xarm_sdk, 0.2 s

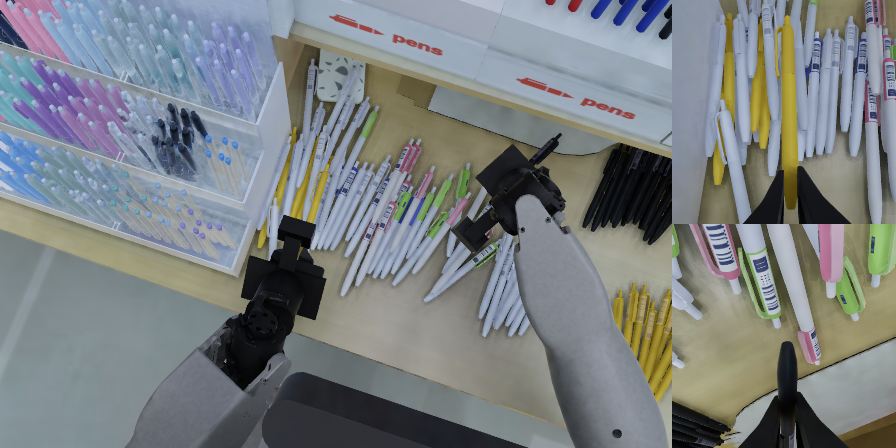R 549 -78 64, 43 0 -90, 44 88 21, 9. L 352 174 70, 71 2 -71, 3 -100 -1, 8. Camera 154 53 1193, 22 7 -97, 32 -95 0
right.set_servo_cartesian([549.4, -77.8, 64.0, 167.0, 21.9, 148.6])
right.set_gripper_position(89)
left.set_servo_cartesian([352.0, 174.0, 70.1, -179.5, -45.1, 1.2])
left.set_gripper_position(79)

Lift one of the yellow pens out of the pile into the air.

right.set_servo_cartesian([542.7, -151.2, 58.8, 170.3, 23.7, 148.9])
right.set_gripper_position(33)
left.set_servo_cartesian([352.7, 174.1, 70.4, -180.1, -45.0, 2.3])
left.set_gripper_position(26)
